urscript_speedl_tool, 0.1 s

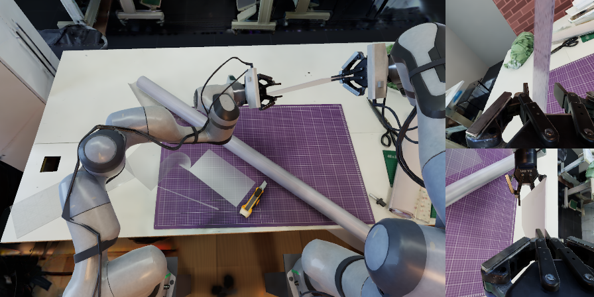R 361 617 561, -54 72 44, -12 -58 80, 4. L 221 786 652, 91 25 32, 14 55 -83, 44. Camera 1056, 0 89 45, 100 0 0

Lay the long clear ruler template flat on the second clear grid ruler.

speedl(in_tool([0.000, 0.000, 0.000, 0.00, 0.00, 0.00]), a=5) # right
rq_move(255) # right
speedl(in_tool([0.000, 0.000, 0.000, 0.00, 0.00, 0.00]), a=5) # left
rq_move(128) # left
